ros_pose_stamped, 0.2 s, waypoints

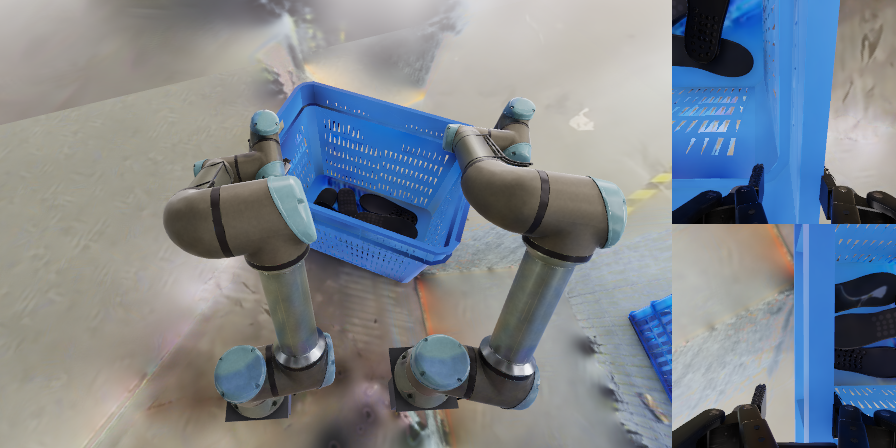R 605 -506 455, 2 6 -100, 44 89 6, 49. L 617 234 475, 11 23 -97, -89 45 0, 45. Camera -154 12 1458, 52 -2 -85, -5 -100 -1
right_pose: {position: {x: 0.6053, y: -0.5062, z: 0.4550}, orientation: {x: 0.228, y: 0.973, z: 0.029, w: 0.001}}
right_gripper: {position: 0.0485}
left_pose: {position: {x: 0.6171, y: 0.2338, z: 0.4751}, orientation: {x: -0.522, y: 0.843, z: 0.070, w: 0.109}}
left_gripper: {position: 0.0454}

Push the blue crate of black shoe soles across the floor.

right_pose: {position: {x: 0.5957, y: -0.5168, z: 0.4568}, orientation: {x: 0.235, y: 0.972, z: 0.027, w: 0.003}}
right_gripper: {position: 0.0476}
left_pose: {position: {x: 0.6347, y: 0.2230, z: 0.4751}, orientation: {x: -0.507, y: 0.851, z: 0.070, w: 0.116}}
left_gripper: {position: 0.0449}
